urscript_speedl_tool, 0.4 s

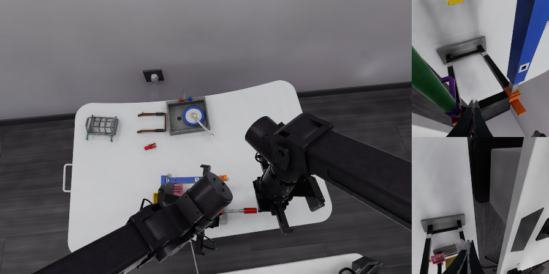R 119 594 69, -15 92 -35, 11 -34 -94, 0. L 21 597 81, 33 89 30, 10 -35 93, 0. Camera 743, 0 93 37, 100 0 0

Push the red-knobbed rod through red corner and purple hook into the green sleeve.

speedl(in_tool([-0.026, -0.003, 0.004, 0.00, 0.00, 0.00]), a=5) # right
rq_move(255) # right
speedl(in_tool([0.005, 0.001, 0.000, 0.00, 0.02, 0.00]), a=5) # left
rq_move(255) # left
